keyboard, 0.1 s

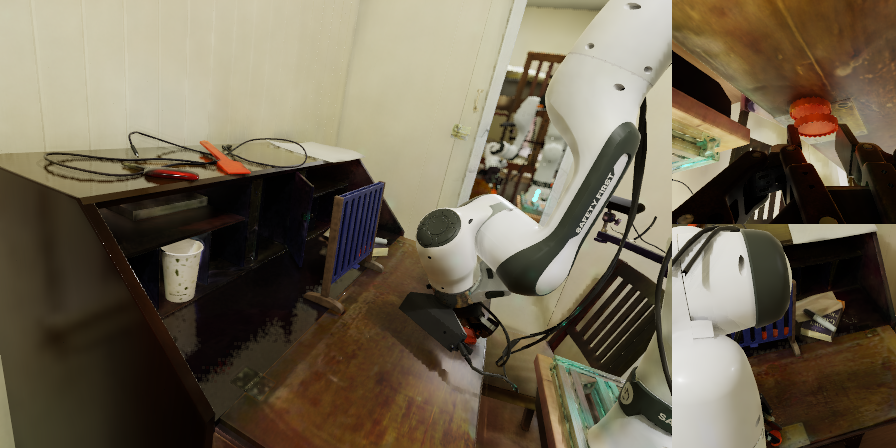R 362 411 652, 53 74 42, -59 -4 81, 30. Camera 430, 5 33 94, 99 -16 0

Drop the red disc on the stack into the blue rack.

> a5 r15 w3 i1 e1 j3 x29
